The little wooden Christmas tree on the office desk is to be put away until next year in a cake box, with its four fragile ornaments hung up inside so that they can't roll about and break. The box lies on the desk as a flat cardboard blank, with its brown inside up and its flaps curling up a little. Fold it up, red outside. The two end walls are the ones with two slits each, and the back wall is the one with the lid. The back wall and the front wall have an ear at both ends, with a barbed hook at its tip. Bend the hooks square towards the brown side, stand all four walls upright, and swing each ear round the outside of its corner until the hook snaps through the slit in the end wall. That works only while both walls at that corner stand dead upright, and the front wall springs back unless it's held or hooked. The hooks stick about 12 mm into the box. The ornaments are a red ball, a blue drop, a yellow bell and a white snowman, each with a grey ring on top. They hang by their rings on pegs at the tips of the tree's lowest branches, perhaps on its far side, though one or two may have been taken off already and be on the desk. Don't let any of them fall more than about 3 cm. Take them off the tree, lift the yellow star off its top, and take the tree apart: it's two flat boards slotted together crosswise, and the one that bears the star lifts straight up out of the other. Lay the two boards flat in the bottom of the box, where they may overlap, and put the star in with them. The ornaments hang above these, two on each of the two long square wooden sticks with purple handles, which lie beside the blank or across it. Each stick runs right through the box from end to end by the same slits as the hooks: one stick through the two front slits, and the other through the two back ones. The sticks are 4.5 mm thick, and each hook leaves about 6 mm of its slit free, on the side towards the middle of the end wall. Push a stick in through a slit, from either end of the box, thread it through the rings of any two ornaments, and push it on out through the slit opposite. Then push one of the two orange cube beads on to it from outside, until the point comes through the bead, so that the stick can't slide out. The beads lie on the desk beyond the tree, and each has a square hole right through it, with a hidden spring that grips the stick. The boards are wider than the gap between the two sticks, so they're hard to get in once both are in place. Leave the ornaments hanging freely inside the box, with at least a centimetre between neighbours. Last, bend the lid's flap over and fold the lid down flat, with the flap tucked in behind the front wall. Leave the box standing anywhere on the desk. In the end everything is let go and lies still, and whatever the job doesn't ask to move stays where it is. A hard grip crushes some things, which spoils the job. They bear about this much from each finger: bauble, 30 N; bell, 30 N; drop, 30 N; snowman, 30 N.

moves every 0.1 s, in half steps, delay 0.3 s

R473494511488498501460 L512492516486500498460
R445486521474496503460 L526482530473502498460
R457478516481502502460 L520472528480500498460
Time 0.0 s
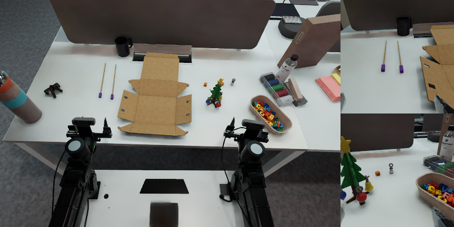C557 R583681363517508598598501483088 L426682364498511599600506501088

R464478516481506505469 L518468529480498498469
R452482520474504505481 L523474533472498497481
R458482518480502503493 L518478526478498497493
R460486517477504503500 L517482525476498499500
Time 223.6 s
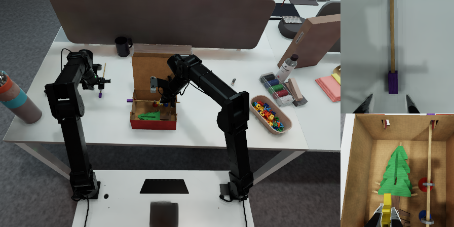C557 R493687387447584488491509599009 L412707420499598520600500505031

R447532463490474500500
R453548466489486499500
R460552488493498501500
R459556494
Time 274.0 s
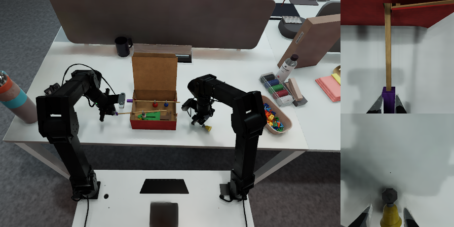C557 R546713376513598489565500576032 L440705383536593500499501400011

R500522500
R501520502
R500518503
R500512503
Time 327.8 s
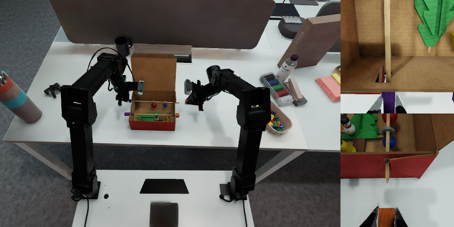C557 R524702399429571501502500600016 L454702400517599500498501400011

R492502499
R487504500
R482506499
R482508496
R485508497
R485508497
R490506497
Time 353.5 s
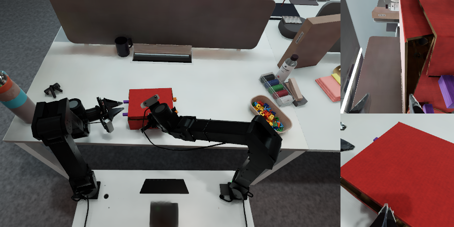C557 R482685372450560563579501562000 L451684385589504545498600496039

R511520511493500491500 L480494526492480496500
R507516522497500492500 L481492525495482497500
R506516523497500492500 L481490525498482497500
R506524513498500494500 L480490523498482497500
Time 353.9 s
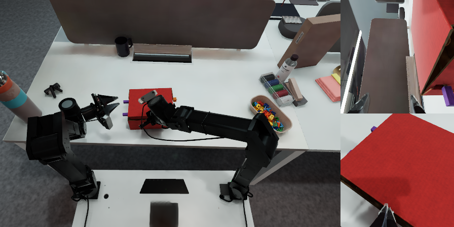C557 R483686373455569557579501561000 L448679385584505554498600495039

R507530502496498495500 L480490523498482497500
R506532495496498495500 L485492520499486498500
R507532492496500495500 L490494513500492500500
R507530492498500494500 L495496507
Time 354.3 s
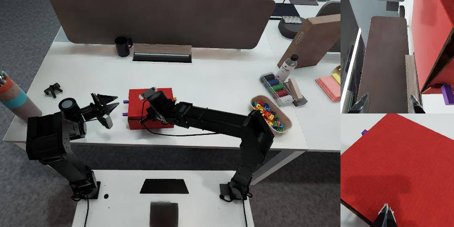C557 R483688378456569557579501561000 L447679386583505556499600493039

R505528493 L498498504
R507528492498500494500
R508532491497500492500
R511532489495500491500
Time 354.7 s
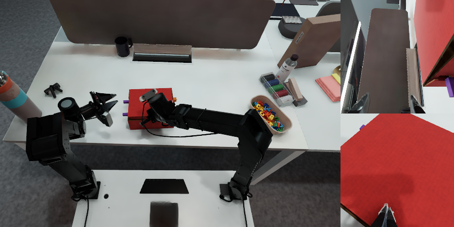C557 R483691378455569557579501561000 L446678388580505560499600493039

R513530487495500491500
R513528487494500489500
R513528487493500491500
R514528486493500491500
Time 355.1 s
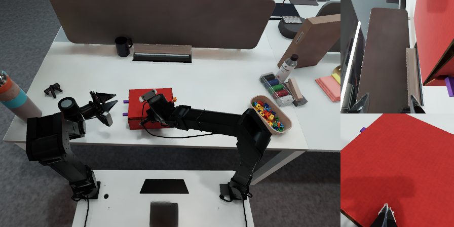C557 R482692379454567558579502561000 L446678388580505560500600493039

R513526487493498491500
R513526487494498489500
R511520489494500492500
R508512494496500495500
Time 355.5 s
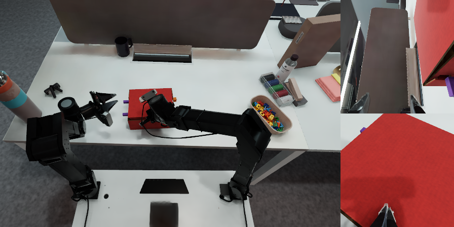C557 R482692378454568558579501561000 L446678388580505560500600493039

R503504498
hold
hold
R502476496
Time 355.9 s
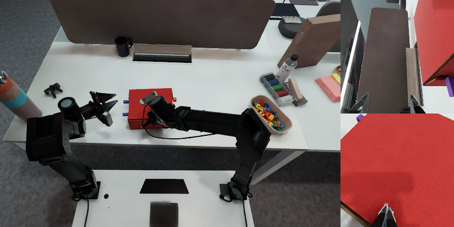C557 R484695377456570556579500561000 L446678388580505560500600493039

R504450492
R516426469501500502540
R524404456506502508540
R532402444506502508529
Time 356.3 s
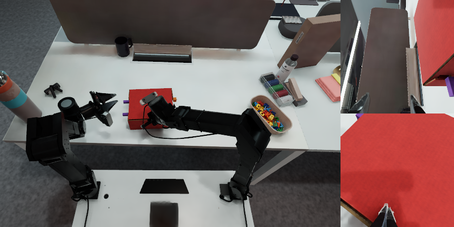C557 R485695376458573554579499562000 L446678388580505560500600493039

R538410442505502506509
R522440467504504505500
R505466493505504506500
R496482508505504506500
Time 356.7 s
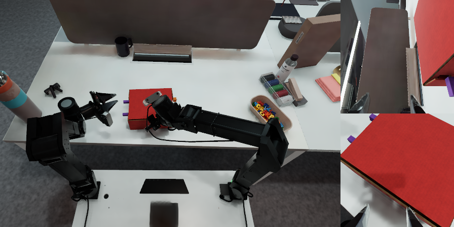C557 R491679364458573554578499563038 L446678388580505560500600493039

R492480509506502508500
R493478511506502508500
R492478512506502508500
R492478509506502508500
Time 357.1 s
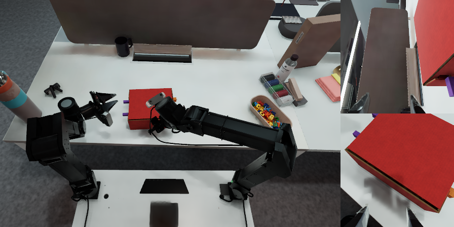C557 R493678362459574553578499562038 L446678388580505560499600493039

R495484507504502505500
R497490502
R498496501
hold
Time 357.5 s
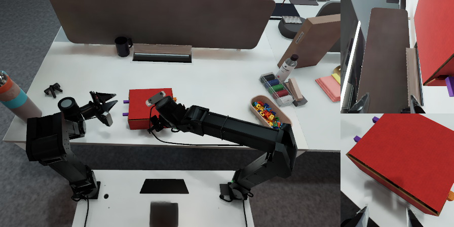C557 R492676363457571555579499562038 L446678388580505560499600493039

hold
hold
hold
hold
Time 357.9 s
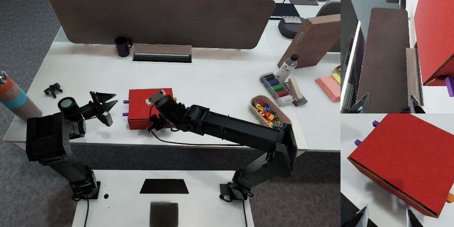C557 R492675363457571556579500561038 L446678388580505560499600493039

hold
hold
hold
hold
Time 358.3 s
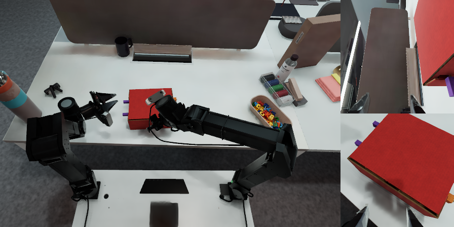C557 R492675363457571556579500561038 L446678388580505560499600493039

hold
hold
hold
hold
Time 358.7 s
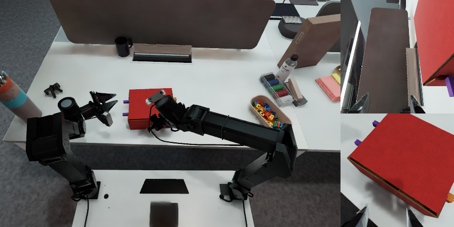C557 R492675363457571556579499561038 L446678388580505560499600493039

done
